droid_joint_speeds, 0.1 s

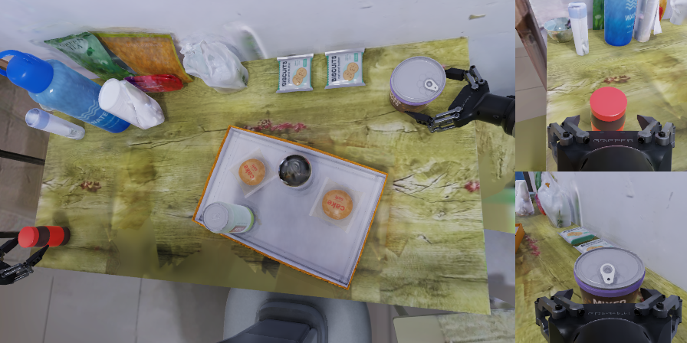R joints -29 47 -11 35 33 15 -65, 603 -351 43, 50 73 -47, 82 -57 0, 100. L joints 10 22 97 -88 -78 -32 26, 241 597 84, 74 -19 -64, -26 -97 0, 90. Camera 310 -203 719, 17 28 -94, 5 -96 -28

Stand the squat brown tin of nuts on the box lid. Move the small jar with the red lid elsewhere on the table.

[0.07, 0.13, -0.04, -0.10, -0.04, 0.01, 0.04, 0.01, -0.03, -0.12, 0.04, 0.04, -0.03, 0.01, -0.08, 0.11]
